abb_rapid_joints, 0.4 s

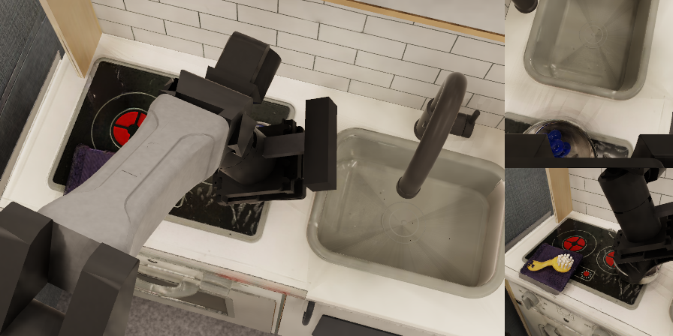R joints -9 107 73 -44 23 66, 357 -88 105, 12 -41 -90, -97 -22 -3, 28. Camera 84 -164 916, 34 10 -93, 27 -96 0
MoveAbsJ [-9.2,106.9,73.1,-44.4,22.9,66.0], vmax, fine, tool0;
g_MoveTo 27.7;

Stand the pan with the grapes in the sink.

MoveAbsJ [-9.2,107.9,71.9,-43.5,22.7,65.6], vmax, fine, tool0;
g_MoveTo 28.1;
